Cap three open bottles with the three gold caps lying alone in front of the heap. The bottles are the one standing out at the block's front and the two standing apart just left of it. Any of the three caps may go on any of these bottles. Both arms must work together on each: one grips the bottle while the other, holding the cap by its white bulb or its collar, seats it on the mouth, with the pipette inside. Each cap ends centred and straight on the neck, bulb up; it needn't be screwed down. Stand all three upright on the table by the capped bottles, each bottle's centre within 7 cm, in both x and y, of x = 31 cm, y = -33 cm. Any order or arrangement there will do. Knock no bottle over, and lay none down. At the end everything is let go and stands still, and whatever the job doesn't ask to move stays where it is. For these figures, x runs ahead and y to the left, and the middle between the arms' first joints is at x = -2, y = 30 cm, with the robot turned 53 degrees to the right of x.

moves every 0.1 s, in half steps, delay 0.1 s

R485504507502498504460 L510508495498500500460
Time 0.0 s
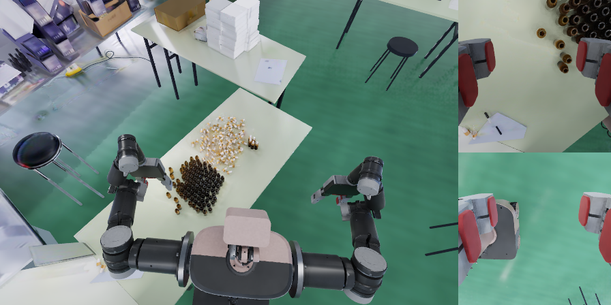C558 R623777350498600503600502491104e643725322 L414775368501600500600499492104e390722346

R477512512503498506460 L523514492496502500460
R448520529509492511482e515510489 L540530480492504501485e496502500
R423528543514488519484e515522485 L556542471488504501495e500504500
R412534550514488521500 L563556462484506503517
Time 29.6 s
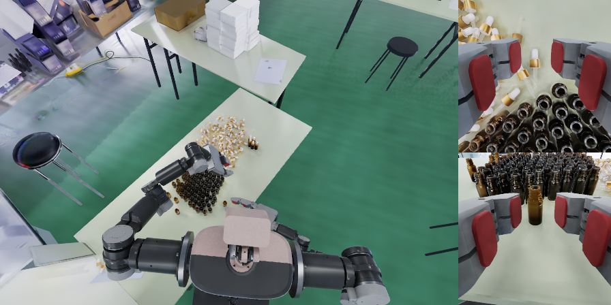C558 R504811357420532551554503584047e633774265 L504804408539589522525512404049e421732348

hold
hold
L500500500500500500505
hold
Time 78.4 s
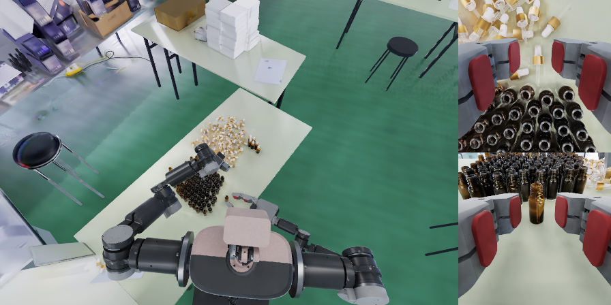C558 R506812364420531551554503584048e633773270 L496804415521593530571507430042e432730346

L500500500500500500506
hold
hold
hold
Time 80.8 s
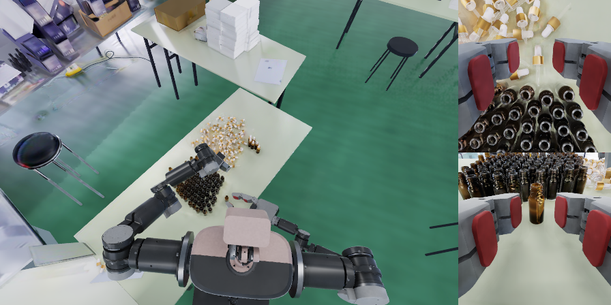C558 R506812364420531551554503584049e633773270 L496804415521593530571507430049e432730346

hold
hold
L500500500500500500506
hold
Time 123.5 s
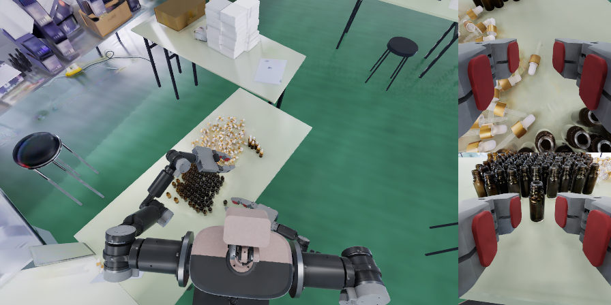C558 R505812357420532551555503584048e632774264 L506805418566570528532508406043e415751336

hold
L500500500500500500505
hold
hold
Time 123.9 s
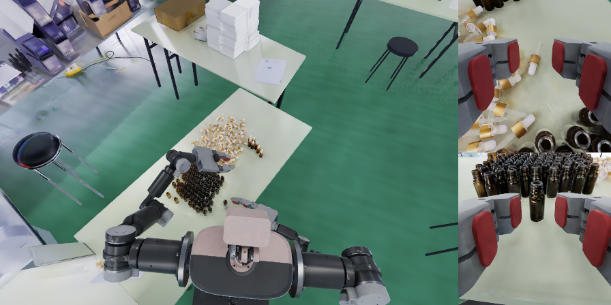C558 R505812357420532551555503584049e632774264 L506805418566570528532508406043e415751336

L500500500500500500505
hold
hold
hold
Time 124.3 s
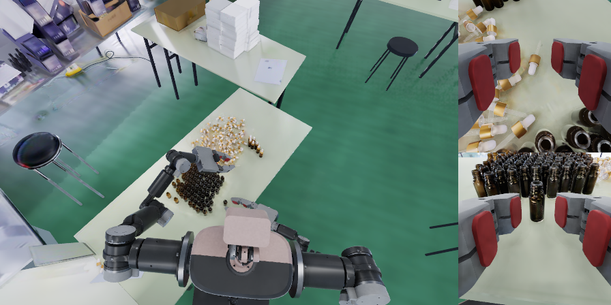C558 R505812357420532551555503584049e632774264 L506805418566570528532508406042e415751336

L500500500500500500506
hold
hold
hold
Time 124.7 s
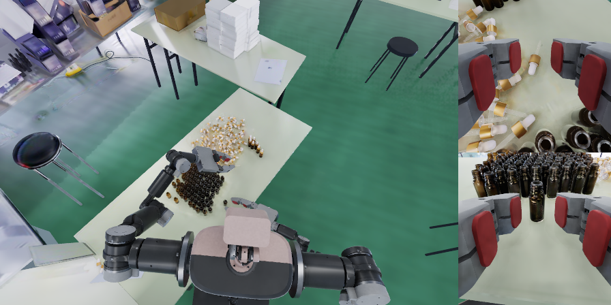C558 R505812357420532551555503584050e632774264 L506805418566570528532508406044e415751336

L500500500500500500505
hold
hold
L500500500500500500505
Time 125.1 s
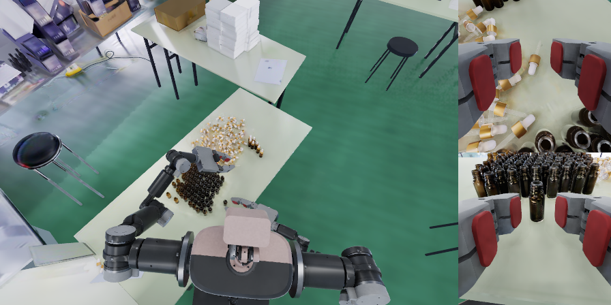C558 R505812357420532551555503584050e632774264 L506805418566570528532508406047e415751336

hold
hold
hold
L500500500500500500506
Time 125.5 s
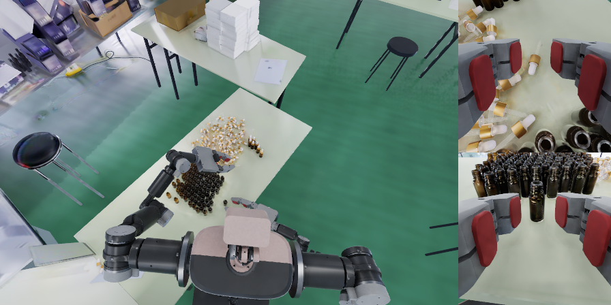C558 R505812357420532551555503584050e632774264 L506805418566570528532508406049e415751336

hold
hold
hold
L500500500500500500505
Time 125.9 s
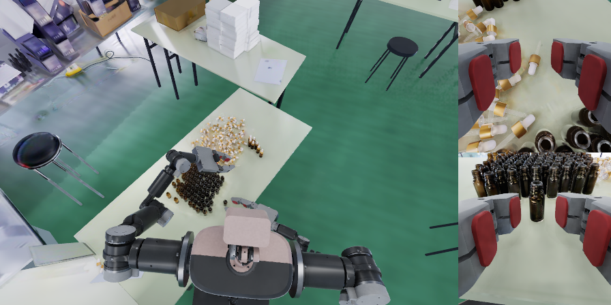C558 R505812357420532551555503584050e632774264 L506805418566570528532508406049e415751336

hold
hold
hold
hold
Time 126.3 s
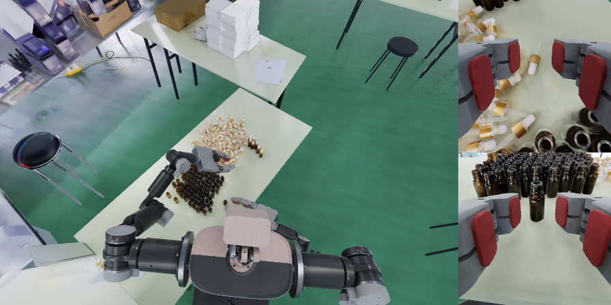C558 R505812357420532551555503584050e632774264 L506805418566570528532508406049e415751336

hold
hold
L500500500500500500506
hold
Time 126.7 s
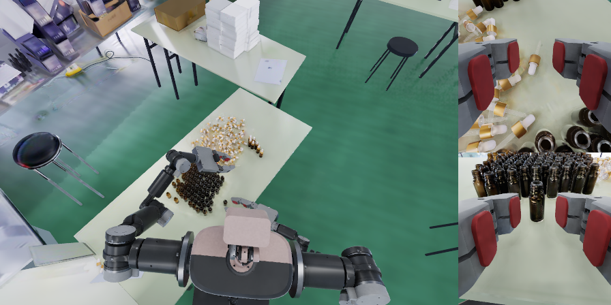C558 R505812357420532551555503584049e632774264 L506805418566570528532508406049e415751336

hold
hold
L500500500500500500505
hold
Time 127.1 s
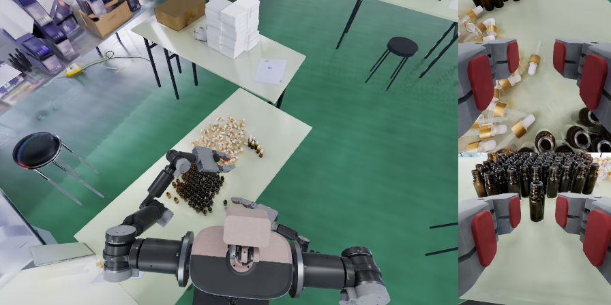C558 R505812357420532551555503584049e632774264 L506805418566570528532508406047e415751336

hold
L500500500500500500505
hold
hold
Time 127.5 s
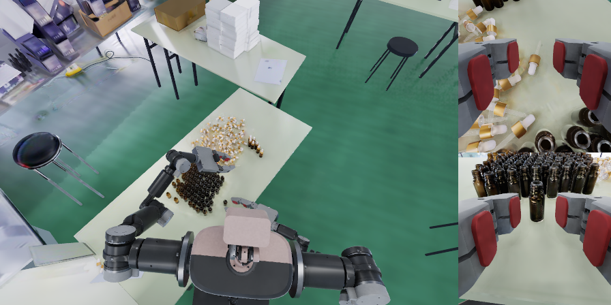C558 R505812357420532551555503584049e632774264 L506805418566570528532508406045e415751336

hold
L500500500500500500505
hold
hold
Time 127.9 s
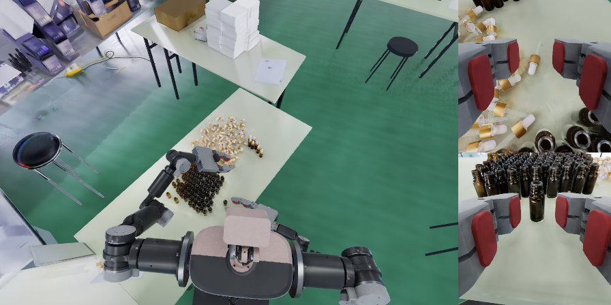C558 R505812357420532551555503584048e632774264 L506805418566570528532508406043e415751336

hold
L500500500500500500506
hold
hold
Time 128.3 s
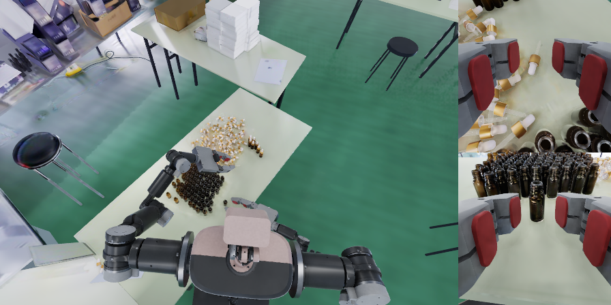C558 R505812357420532551555503584048e632774264 L506805418566570528532508406043e415751336

hold
hold
hold
hold
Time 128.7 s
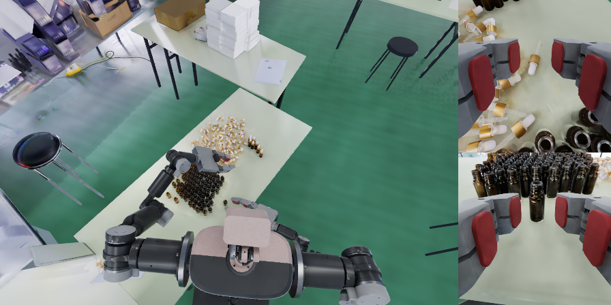C558 R505812357420532551555503584048e632774264 L506805418566570528532508406042e415751336

L500500500500500500506
hold
hold
hold
